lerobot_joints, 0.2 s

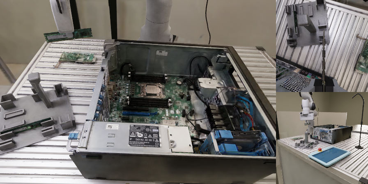R joints 22 -16 -47 -151 -12 141 79, 391 -164 233, 5 4 -100, -75 -66 -6, 3. Camera 750 189 478, -65 -22 -73, -38 93 5
{"j1.pos": 21.9, "j2.pos": -15.7, "j3.pos": -47.1, "j4.pos": -150.6, "j5.pos": -12.4, "j6.pos": 140.6, "j7.pos": 79.0, "grip.pos": 4}

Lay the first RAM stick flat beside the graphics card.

{"j1.pos": 23.1, "j2.pos": -12.2, "j3.pos": -52.4, "j4.pos": -147.1, "j5.pos": -8.7, "j6.pos": 140.7, "j7.pos": 69.7, "grip.pos": 0}
